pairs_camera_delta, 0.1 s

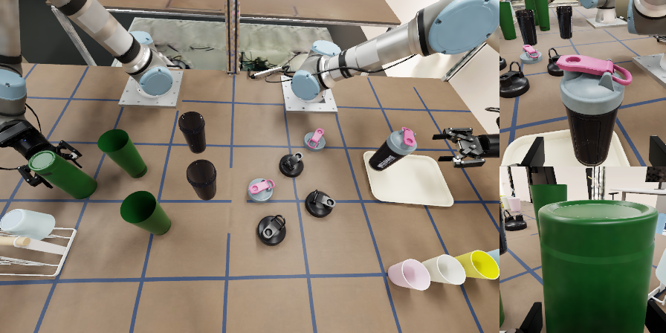R -566 34 649, 74 67 -3, -62 66 -42, 88. L 624 -63 708, -91 0 42, 23 -84 50, 88. Camera 709, 6 -50 -86

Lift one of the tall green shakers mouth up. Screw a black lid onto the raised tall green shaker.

R: position x=+0 y=+0 z=+0 rotation rx=-0.1 ry=+0.0 rz=+0.0 | L: position x=-24 y=+27 z=-4 rotation rx=-4.9 ry=+5.8 rz=+4.0
